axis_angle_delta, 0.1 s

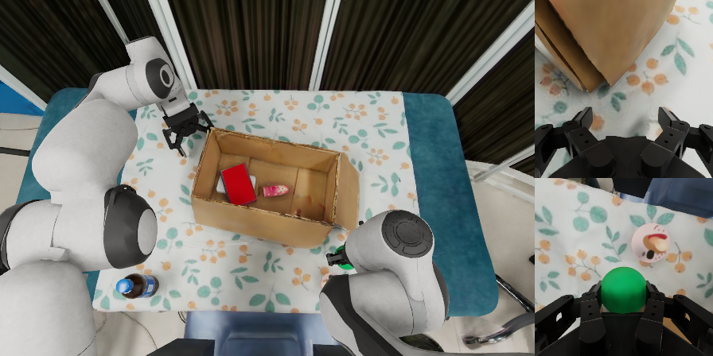R 334 -203 109, 0 0 -100, -25 97 0, 48. L 659 226 34, -44 -29 -85, -55 83 0, 85. Camera 256 -13 839, 36 2 -93, 4 -100 -1

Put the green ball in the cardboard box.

right position: 0.3 0.2 1.9; rotation: 0.00 0.00 1.00 9.0; gripper: 0.8
left position: 0.0 0.0 0.0
